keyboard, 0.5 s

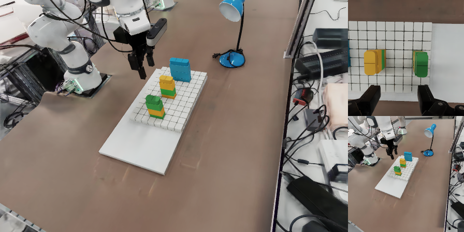R -161 476 651, 2 100 0, -35 1 -94, 56. Camera 722, -9 75 65, 99 12 0

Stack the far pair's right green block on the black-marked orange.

> f1 s1 x1
